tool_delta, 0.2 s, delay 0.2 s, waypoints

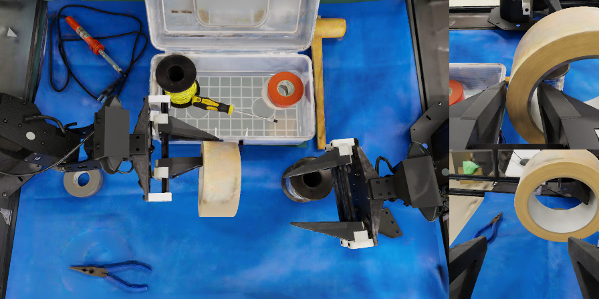R 103 480 30, -99 2 -11, -11 -2 99, 63. L -19 484 105, 99 16 4, 4 3 -100, 19. Camera 678, 0 98 21, 100 0 0

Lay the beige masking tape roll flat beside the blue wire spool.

R506495510498502503500 L506498513505513497481
